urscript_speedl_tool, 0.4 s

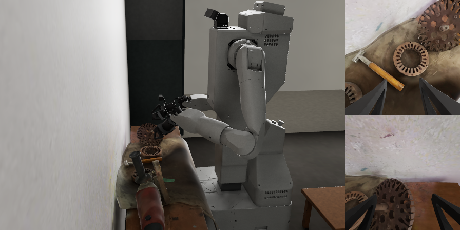R -120 745 2037, -92 38 -11, -11 1 99, 89. L -80 768 1765, -52 75 40, 60 -1 80, 54. Camera 919, 0 34 94, 100 0 0

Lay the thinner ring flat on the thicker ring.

speedl(in_tool([0.000, 0.000, 0.000, 0.00, 0.00, 0.00]), a=5) # right
rq_move(3) # right
speedl(in_tool([0.026, 0.102, 0.120, 0.02, 0.02, 0.00]), a=5) # left
rq_move(101) # left
